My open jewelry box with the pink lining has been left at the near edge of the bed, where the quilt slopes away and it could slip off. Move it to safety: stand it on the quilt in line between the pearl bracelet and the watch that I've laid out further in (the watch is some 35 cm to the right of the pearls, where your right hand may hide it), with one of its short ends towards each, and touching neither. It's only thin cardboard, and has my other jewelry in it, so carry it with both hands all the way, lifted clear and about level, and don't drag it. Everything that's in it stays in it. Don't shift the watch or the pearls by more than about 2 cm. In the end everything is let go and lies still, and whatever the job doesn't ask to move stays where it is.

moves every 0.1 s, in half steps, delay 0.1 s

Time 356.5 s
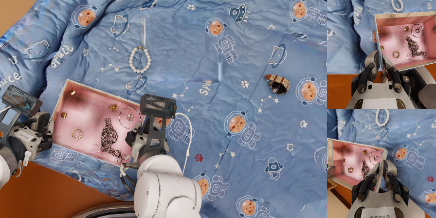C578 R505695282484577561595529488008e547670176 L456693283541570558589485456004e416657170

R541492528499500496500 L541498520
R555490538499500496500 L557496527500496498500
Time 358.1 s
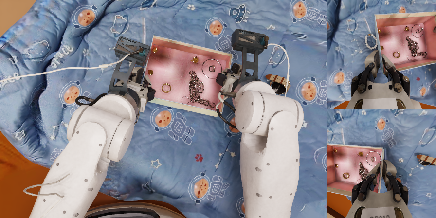C578 R559693316497582558599513488004e568666206 L509692311533570563594485468004e451656202

R569506547501500494500 L574510534500498500500e535466552
R555520538499500496504 L559522527e522470547
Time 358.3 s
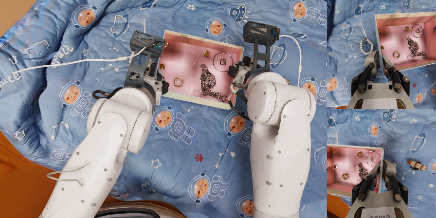C578 R566694320499582558599510488004e570664209 L517693315532570564594485469004e456653207

R543526530 L545528521500498502500
R526532517 L529536510
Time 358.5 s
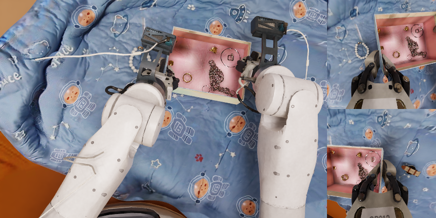C578 R571696324500582558599509488003e572663212 L522695317532570564594485470005e458651211

R514532509500500498500 L519536504
R505524505 L508528500e493492516
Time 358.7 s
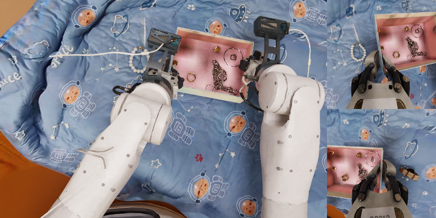C578 R574701325500582557599508488003e573662212 L524699319531570564595485471005e460649213

R500516502 L504520499e485494515
R498506500 L500508502
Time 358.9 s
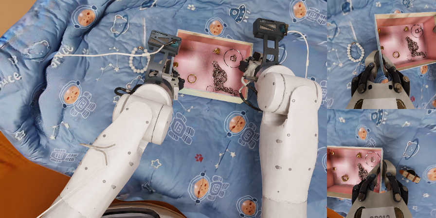C578 R574702325500582557599508488003e573662212 L525701319531570564594484471005e460648214

L500504500
R496498501
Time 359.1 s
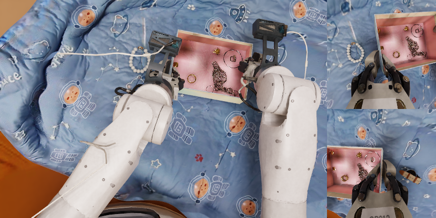C578 R574703325501582557599508488003e573662212 L525702319531570564594485471005e459648215

R496496503
R496496503
R496498503
R496498503
R496496503
R496496503
R496496503
R496496503
R496496503
R498496502
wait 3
R498504500 L500506500
R498510500 L500512500
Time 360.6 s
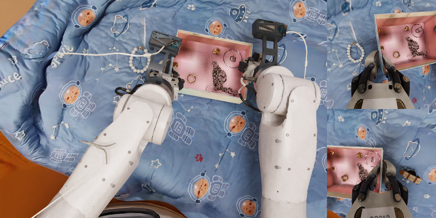C578 R574703326500582557599508488003e573662212 L525702319531570564594485471005e459648215

R498512498 L502512498
R500514498 L502514498
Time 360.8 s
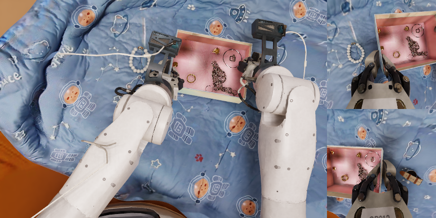C578 R574704326500582558599508488003e573662212 L525703319531570564595485471005e459648215

R500516498 L502516498e490496510
R500514498 L502514498e488496511
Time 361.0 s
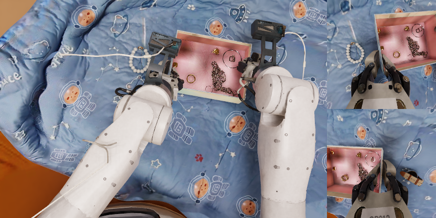C578 R574705326501582558599508488003e573662212 L525704319531570564595485471005e459648215

R498514498 L500512498
R498516498 L500514498
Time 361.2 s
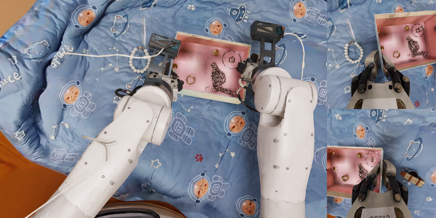C578 R574706326501582558599508488003e573662212 L525705319531570564594485471005e458647216

R500516498 L502514498
R499516496 L502514498
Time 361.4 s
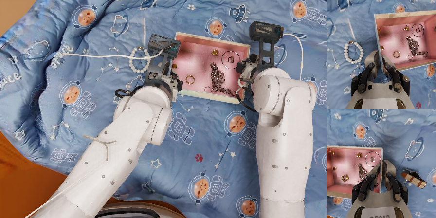C578 R574707326500582558599508488003e572662212 L525706319531570564595485471005e458647216

R500500500 L500500500
R500500500 L500500500500500500500
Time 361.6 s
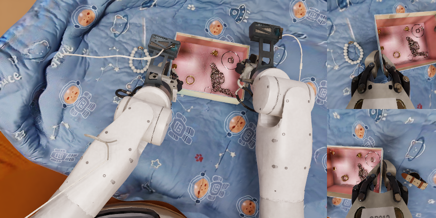C578 R574708326500582558599508488003e572662212 L525707319531570565595486471005e458647216

hold
hold
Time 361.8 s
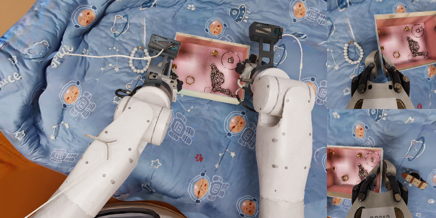C578 R574708326500582558599508488003e572662212 L525707319531570565595486471004e458647216

hold
R500502500500500500520 L500502498500500500518
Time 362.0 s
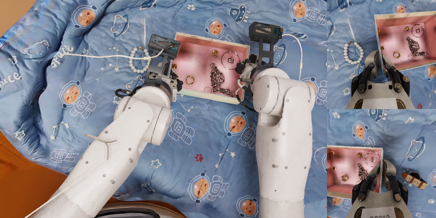C578 R574708326500582558599508488003e572662212 L525707319531570565595486471004e458647216

R500502500500500500520 L500502500500500500518
R502502500500500500514 L500502500500500500514
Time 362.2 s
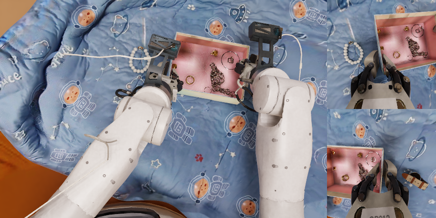C578 R574708326500582558599508489014e572662212 L525706319531570565594486471013e458647216

R504500499
R506500499
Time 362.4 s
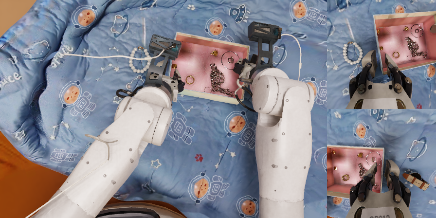C578 R573708326499582558599508489022e572662212 L525707319531570565594485470021e459647216

R506500499
R506500499
R506488499 L498488498
R506474499 L498476500
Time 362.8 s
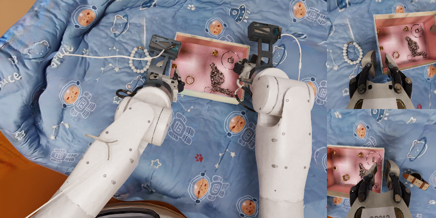C578 R573707326499582557599508489022e572662212 L525706319531570565594485470022e458647216

R512442500 L496450499
R516420499504500497500 L493432495502498500500
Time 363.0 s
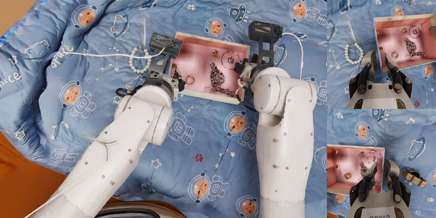C578 R573705325499582557599508489022e573662212 L525703319531570564594485471022e457647216

R541408491512494498540 L480420482512496500540
R561410481514488499540 L468422466518494500540e438530468
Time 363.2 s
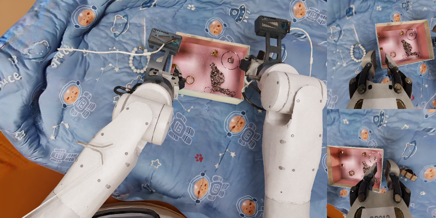C578 R575696325499581558599508491028e575662212 L524696318530569566595486471028e455649215

R594436468516486497529 L455446448521494502529e428538450
R602456462520484496509 L451460441525494503510
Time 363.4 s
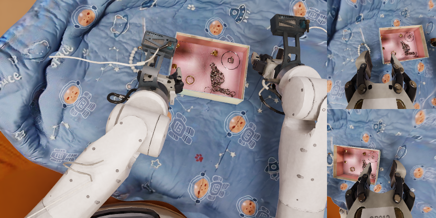C578 R581687323495578563600508497058e580662209 L519688315528564572596489473056e449652211

R604480460518484496500 L451482439525492501500
R598488461516486497500 L455490442522492499500
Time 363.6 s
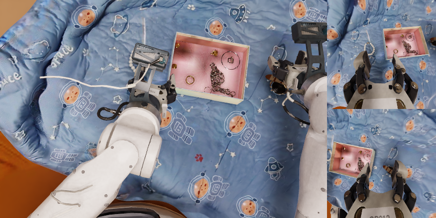C578 R590683320491573567600508505062e586662204 L514685310525557578596492475062e442656205

R575498470512490498500e549494453 L466498454514496499500
R556502476508494498500e538494466 L477502466510498500500
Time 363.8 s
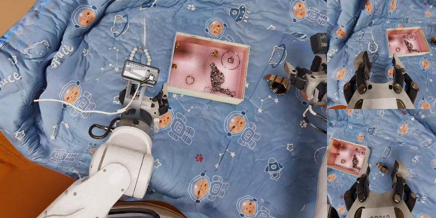C578 R599682317488569571599507511062e591662200 L510684305523551583597494477062e438658199

R530504486 L487500484506498501500
R515506493 L496504493
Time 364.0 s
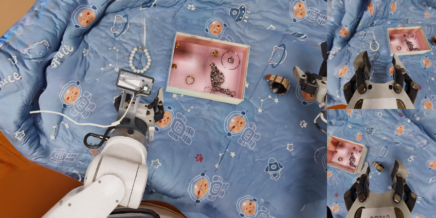C578 R603682315486568572599506513062e594662197 L508684303523548585597495477062e436659195

R504504499
R504504499
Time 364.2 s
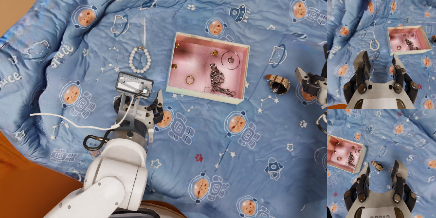C578 R603682315486568572599506513062e594662196 L508684302523548585597495477062e435659195

R504502499
hold
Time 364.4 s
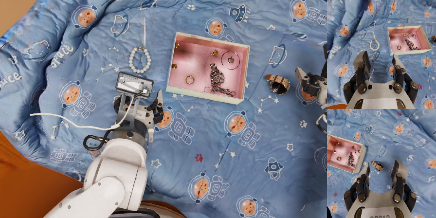C578 R603682315486568572599506513062e594662196 L508684302523548585597495477062e435659195

hold
hold
